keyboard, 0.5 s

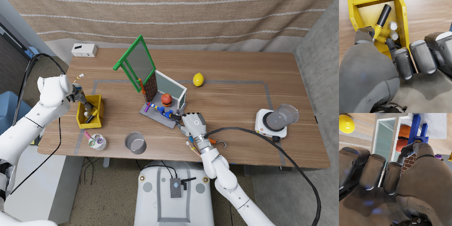R 28 763 335, -41 72 57, -15 56 -81, 26, tips -54 -144 236, -51 -179 236, -26 -143 137, -5 -145 133, 14 -152 126. L -431 755 389, 3 88 -46, -66 37 66, 32, tips -61 148 217, -60 190 218, -29 154 120, -8 155 117, 11 162 110. Camera 863, -2 91 42, 100 2 0

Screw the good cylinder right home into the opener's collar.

R> w1 i9 q5 l5 x19 thumb 3 -5 -2 index 2 4 -1 L> z2
